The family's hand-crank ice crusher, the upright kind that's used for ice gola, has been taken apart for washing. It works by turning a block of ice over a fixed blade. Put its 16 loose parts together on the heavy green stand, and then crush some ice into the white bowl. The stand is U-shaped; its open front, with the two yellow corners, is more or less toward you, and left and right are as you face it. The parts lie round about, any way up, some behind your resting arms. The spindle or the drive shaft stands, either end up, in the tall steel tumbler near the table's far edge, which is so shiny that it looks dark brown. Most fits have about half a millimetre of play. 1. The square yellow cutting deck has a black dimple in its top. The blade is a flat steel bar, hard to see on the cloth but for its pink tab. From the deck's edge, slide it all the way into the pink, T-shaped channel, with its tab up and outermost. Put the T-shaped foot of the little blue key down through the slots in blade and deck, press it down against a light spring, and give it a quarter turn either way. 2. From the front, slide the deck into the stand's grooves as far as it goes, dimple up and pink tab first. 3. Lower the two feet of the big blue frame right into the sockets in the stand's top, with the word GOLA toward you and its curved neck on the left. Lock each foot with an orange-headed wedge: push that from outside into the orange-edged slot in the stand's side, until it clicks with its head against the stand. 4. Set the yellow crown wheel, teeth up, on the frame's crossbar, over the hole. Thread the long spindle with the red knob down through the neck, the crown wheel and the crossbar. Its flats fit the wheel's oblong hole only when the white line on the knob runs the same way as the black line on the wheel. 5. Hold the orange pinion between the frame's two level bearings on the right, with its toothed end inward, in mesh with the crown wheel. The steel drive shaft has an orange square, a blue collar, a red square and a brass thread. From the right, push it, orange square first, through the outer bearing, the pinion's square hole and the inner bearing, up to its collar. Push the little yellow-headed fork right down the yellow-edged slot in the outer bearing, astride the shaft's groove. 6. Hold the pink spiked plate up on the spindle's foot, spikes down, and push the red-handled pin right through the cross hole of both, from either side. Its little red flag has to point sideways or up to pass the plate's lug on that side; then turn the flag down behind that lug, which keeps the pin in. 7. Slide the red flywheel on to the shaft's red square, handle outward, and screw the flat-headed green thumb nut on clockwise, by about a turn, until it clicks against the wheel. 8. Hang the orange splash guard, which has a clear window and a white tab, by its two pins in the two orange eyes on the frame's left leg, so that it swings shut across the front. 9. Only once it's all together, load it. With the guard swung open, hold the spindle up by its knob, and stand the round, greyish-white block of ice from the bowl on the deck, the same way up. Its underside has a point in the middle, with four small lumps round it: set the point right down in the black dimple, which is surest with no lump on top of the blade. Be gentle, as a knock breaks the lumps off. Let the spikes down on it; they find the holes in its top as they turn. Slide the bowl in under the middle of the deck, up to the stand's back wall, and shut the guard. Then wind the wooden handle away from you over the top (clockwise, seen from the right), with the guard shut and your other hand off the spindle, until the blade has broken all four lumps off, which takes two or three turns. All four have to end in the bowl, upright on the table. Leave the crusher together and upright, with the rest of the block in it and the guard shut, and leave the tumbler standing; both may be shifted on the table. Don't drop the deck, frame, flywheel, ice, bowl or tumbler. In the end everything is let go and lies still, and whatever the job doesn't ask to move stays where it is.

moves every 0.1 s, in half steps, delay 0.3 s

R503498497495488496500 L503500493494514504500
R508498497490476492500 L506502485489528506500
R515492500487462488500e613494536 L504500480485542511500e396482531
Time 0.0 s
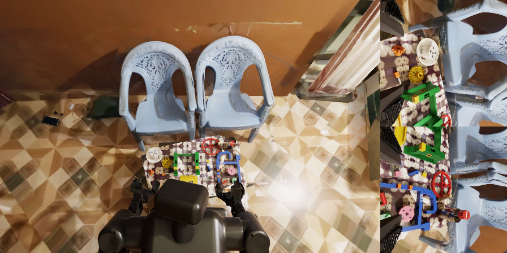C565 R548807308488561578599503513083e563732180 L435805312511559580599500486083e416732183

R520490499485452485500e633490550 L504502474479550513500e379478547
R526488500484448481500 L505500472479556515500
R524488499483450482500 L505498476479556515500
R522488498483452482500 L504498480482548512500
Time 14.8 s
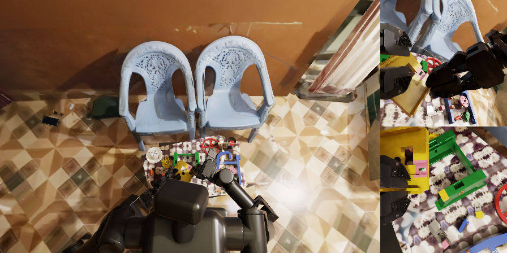C565 R501819317474596508586527457005e578759254 L479803318561543567533563429018e386742216

R507530494486462481496
R505530498486462481496e472468590
R503526508489468485496e475462587
R506522518493474486496
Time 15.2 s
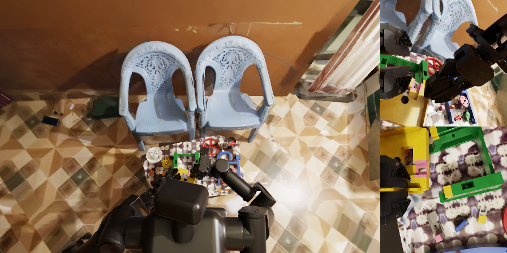C565 R503825314487599492598511481005e577755269 L479803318561543567533563429018e386742216

R502512520495486491496
R499506523498494495496
R500500526e496468542
R496498524e504464543
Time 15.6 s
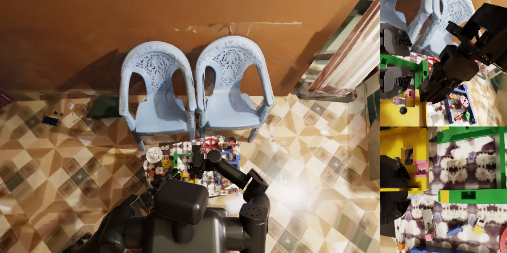C565 R504830315499598483600501501005e571750283 L479803318561543567533563429018e386742216

R507498520
R505500509
hold
hold
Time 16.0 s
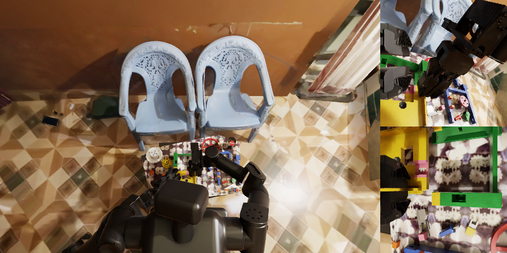C565 R503830319501598482600500503005e569745290 L479803318561543567533563429018e386742216

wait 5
R498500506
R497500512
R499500508
R499500508e505474524
R498500510e506470528
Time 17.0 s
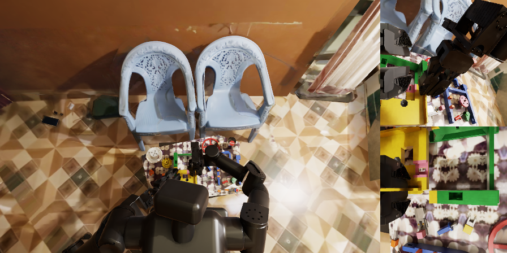C565 R504830320501598482600500503005e569744291 L479803318561543567533563429018e386742216

R507500516
R507502514503500499496
R501500513
R500500511e499478519
